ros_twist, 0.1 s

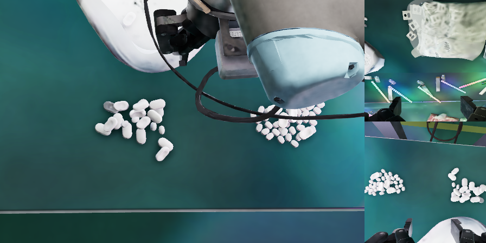R 371 -53 103, -4 -1 -100, -10 100 -1, 62. L 371 362 418, 47 0 -88, -1 100 0, 87. Camera 96 41 790, 27 -8 -96, 0 -100 9

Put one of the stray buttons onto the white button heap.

right_twist: {linear: {x: -0.029, y: 0.026, z: -0.040}, angular: {x: -0.06, y: 0.14, z: 0.22}}
right_gripper: {position: 0.032}
left_twist: {linear: {x: 0.000, y: 0.000, z: 0.000}, angular: {x: 0.00, y: 0.00, z: 0.00}}
left_gripper: {position: 0.087}
